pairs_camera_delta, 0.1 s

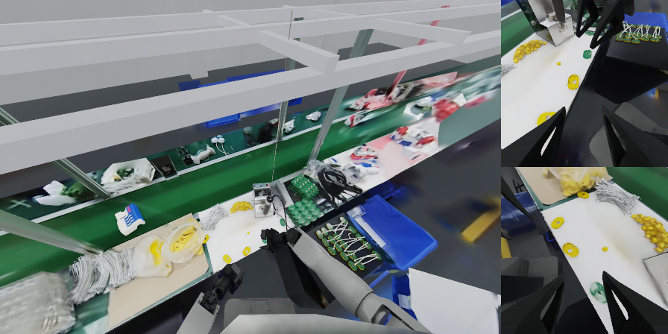R 64 415 882, -72 37 58, 12 -76 64, 58. L -61 519 805, 51 -10 86, 74 55 -38, 58. Base. Camera 1028, 0 -65 -76

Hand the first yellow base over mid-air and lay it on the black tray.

R: position x=+0 y=+0 z=+0 rotation rx=+0.1 ry=+0.0 rz=+0.0 grip=-1 | L: rotation rx=+0.0 ry=-0.1 rz=+0.0 grip=-1 | base forward=+9 left=+3 turn_left=-0.3
